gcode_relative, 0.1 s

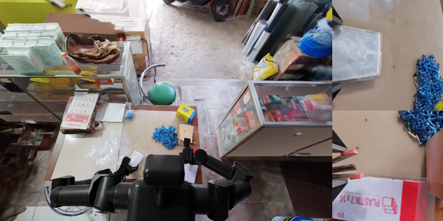R 260 -131 92, -2 0 -100, -14 -99 0, 40. L 240 245 35, 64 -31 -71, -43 -90 0, 83. Camera -13 -4 1361, 48 1 -88, 5 -100 2

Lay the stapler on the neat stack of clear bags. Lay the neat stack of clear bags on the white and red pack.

T1 G91 G1 X8.9 Y-7.6 Z8.7 A0.0 B0.1 C1.3 S0.0
T2 G91 G1 X0.1 Y0.3 Z3.7 A0.0 B0.0 C0.0 S42.3
